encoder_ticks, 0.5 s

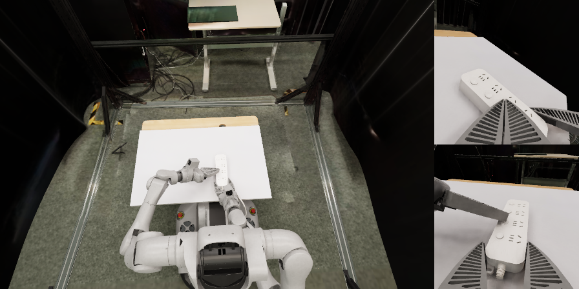R joints -115 -2 -25 -137 -13 -36 -7, 397 -37 22, 83 18 -53, 21 -98 0, 75. L joints 71 31 12 -110 -28 48 -45, 462 -14 46, 29 -84 -47, -77 -49 40, 0. Camera -83 10 1294, 50 -2 -87, -6 -100 -1
736,2026,1762,485,1903,1634,1968,75,2860,2395,2189,797,1734,2593,1539,0

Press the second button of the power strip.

736,2026,1762,485,1903,1634,1968,60,2848,2367,2165,762,1721,2665,1583,0
